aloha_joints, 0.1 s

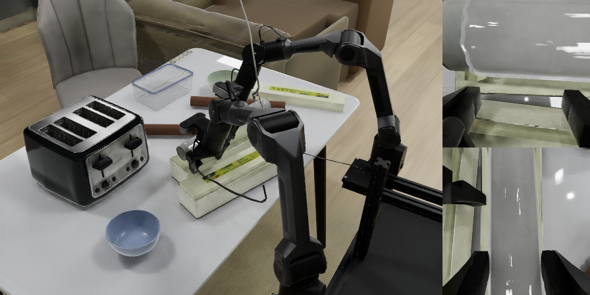R joints 19 112 -93 25 56 -62, 405 -67 122, 14 45 -88, 96 -28 1, 42. L joints -33 117 -85 9 46 -29, 390 61 78, 35 -11 -93, -24 -97 2, 71. Camera -233 948 939, 43 -67 -60, -84 -54 0
[-0.571, 2.037, -1.491, 0.157, 0.798, -0.512, 0.81, 0.336, 1.956, -1.623, 0.436, 0.975, -1.078, 0.48]

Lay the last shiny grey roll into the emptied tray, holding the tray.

[-0.571, 2.052, -1.480, 0.159, 0.785, -0.514, 0.80, 0.342, 1.974, -1.577, 0.447, 0.947, -1.077, 0.30]
